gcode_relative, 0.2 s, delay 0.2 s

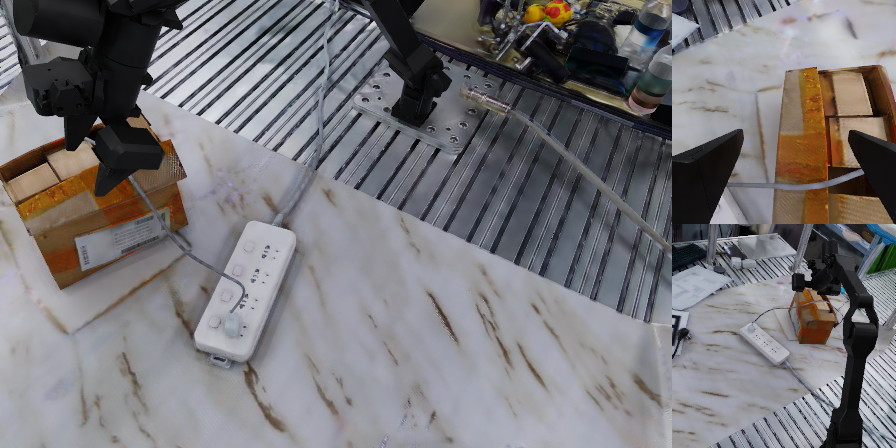R 497 -236 187, 49 -17 -85, -40 -91 -5, 85. Camera 762 200 690, -56 -23 -80, -49 87 9

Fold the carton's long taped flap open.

G91 G1 X0.9 Y-2.4 Z-20.2 A0.0 B0.0 C-1.0 S85.6
